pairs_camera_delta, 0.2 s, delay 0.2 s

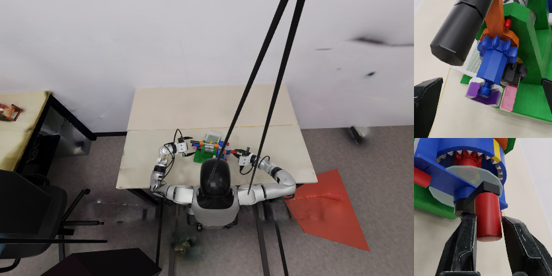R 166 84 1083, -76 -28 59, 11 -95 -29, 20. L -87 45 1097, 84 -14 52, 18 98 -2, 81. Camera 1119, -1 -49 -87

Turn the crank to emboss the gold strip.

R: position x=+4 y=-26 z=+38 rotation rx=-0.8 ry=-1.7 rz=+0.5 grip=-20 | L: position x=+0 y=+0 z=+0 rotation rx=-0.1 ry=+0.1 rz=+0.0 grip=+1
